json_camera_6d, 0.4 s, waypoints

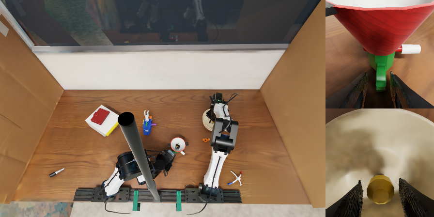R 354 79 1101, 23 41 89, 58 67 -46, 52. L 56 285 1001, 62 -37 69, 74 56 -37, 29. Camera 1017, -1 -55 -83
{"right": {"position": [0.354, 0.079, 1.101], "rotation": [0.779, -0.621, 0.084, 0.584, 0.671, -0.457], "gripper": 0.052}, "left": {"position": [0.056, 0.285, 1.001], "rotation": [0.244, -0.742, -0.624, 0.744, 0.556, -0.371], "gripper": 0.029}}

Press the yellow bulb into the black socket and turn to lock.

{"right": {"position": [0.353, 0.081, 1.104], "rotation": [0.779, -0.620, 0.095, 0.589, 0.670, -0.453], "gripper": 0.052}, "left": {"position": [0.056, 0.285, 1.001], "rotation": [0.241, -0.744, -0.623, 0.738, 0.557, -0.381], "gripper": 0.030}}
